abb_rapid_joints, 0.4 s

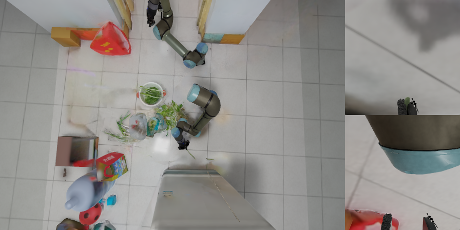R joints 38 -6 -69 -205 72 119, 460 -477 336, 34 6 -94, -21 98 -1, 32. L joints -37 -111 -126 -7 127 -54, 309 693 101, -27 63 -72, -90 -43 -4, 3. Camera 402 437 1446, -1 -7 -100, -99 17 0
T_ROB_R: MoveAbsJ [38.2,-6.1,-69.1,-205.1,72.2,118.5], vmax, fine, tool0;
T_ROB_R: g_MoveTo 32.3;
T_ROB_L: MoveAbsJ [-36.9,-110.9,-126.4,-7.3,126.7,-53.8], vmax, fine, tool0;
T_ROB_L: g_MoveTo 2.8;

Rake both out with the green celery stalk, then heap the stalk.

T_ROB_R: g_MoveTo 31.9;
T_ROB_L: MoveAbsJ [-35.0,-113.8,-134.8,16.7,126.4,-37.2], vmax, fine, tool0;
T_ROB_L: g_MoveTo 0.0;
